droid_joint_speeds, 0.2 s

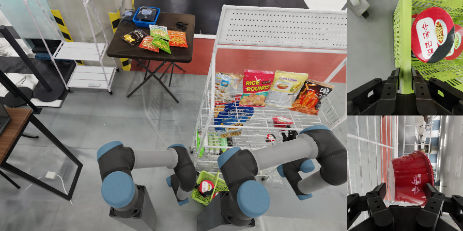R joints -251 -2 85 -220 -19 230, 543 -703 708, 97 8 -21, 21 1 98, 65. L joints -244 40 53 -198 -106 -43, 256 -134 188, -15 -35 -93, -36 -85 38, 17. Camera -165 48 1849, 56 2 -83, 6 -100 2

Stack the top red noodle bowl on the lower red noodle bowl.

[0.00, 0.11, -0.18, -0.25, 0.06, 0.30, 0.23, 0.00, 0.00, 0.00, 0.00, 0.00, 0.00, 1.00]
